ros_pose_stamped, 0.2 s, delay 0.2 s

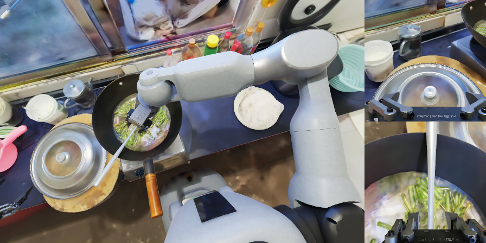R 392 190 205, -4 47 -88, 68 66 32, 40. L 295 580 278, 69 -40 -61, -49 -87 2, 102. Camera 175 46 886, 28 -8 -96, -27 -96 0
right_pose: {position: {x: 0.3919, y: 0.1902, z: 0.2055}, orientation: {x: -0.348, y: -0.905, z: -0.220, w: 0.109}}
right_gripper: {position: 0.0402}
left_pose: {position: {x: 0.2949, y: 0.5795, z: 0.2776}, orientation: {x: 0.868, y: -0.226, z: 0.426, w: 0.120}}
left_gripper: {position: 0.1018}

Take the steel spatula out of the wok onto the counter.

right_pose: {position: {x: 0.3907, y: 0.1941, z: 0.1986}, orientation: {x: -0.346, y: -0.905, z: -0.220, w: 0.109}}
right_gripper: {position: 0.0399}
